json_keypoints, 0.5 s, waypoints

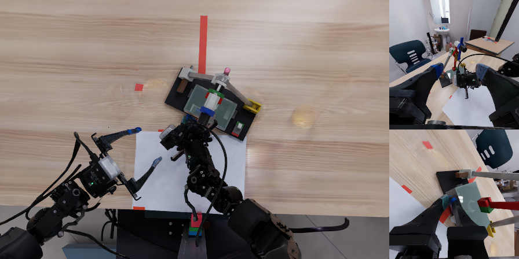R 335 44 42, 78 24 -57, 57 -63 52, 0. L 252 119 263, 62 -79 -5, -79 -62 -2, 69. Camera 222 20 1209, 7 0 -100, 4 -100 0
{"right": {"points": [241.0, 15.3, 110.3, 329.3, 50.2, 36.4, 340.8, 37.6, 46.8]}, "left": {"points": [178.1, 213.0, 268.9, 217.0, 91.3, 262.0, 287.1, 146.1, 263.3]}}

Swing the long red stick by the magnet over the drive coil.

{"right": {"points": [231.3, 16.9, 145.7, 326.2, 45.6, 77.3, 336.1, 32.2, 88.3]}, "left": {"points": [178.1, 213.0, 268.8, 216.5, 91.0, 261.8, 287.4, 146.4, 263.1]}}
